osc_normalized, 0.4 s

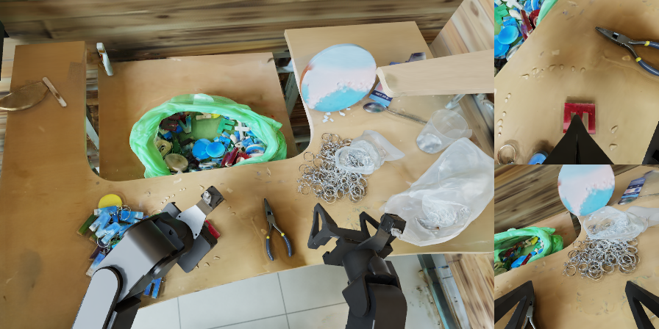R 443 -233 150, 93 -1 -36, -12 -94 -30, 99. L 448 21 111, 37 -45 -81, -78 -63 -1, 0. Camera 272 20 750, 42 -13 -90, -10 -99 10

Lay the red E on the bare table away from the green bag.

[0.000, 0.000, 0.000, 0.000, 0.000, 0.000, -0.98, 0.011, 0.006, -0.083, -0.003, 0.014, 0.015, -0.25]
